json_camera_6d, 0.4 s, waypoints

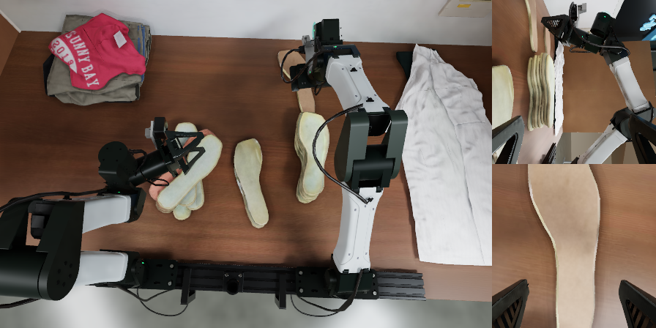R 182 -248 868, -8 -9 99, 99 -13 6, 81. L -111 -46 691, 89 -42 20, 7 -32 -94, 94. Camera 810, 0 -31 -95
{"right": {"position": [0.182, -0.248, 0.868], "rotation": [-0.127, -0.987, -0.099, 0.989, -0.133, 0.065], "gripper": 0.081}, "left": {"position": [-0.111, -0.046, 0.691], "rotation": [-0.460, -0.851, 0.255, 0.068, -0.320, -0.945], "gripper": 0.094}}

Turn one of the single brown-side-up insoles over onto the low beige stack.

{"right": {"position": [0.181, -0.250, 0.874], "rotation": [-0.121, -0.989, -0.089, 0.991, -0.126, 0.047], "gripper": 0.080}, "left": {"position": [-0.108, -0.044, 0.676], "rotation": [-0.389, -0.867, 0.312, -0.005, -0.337, -0.941], "gripper": 0.094}}
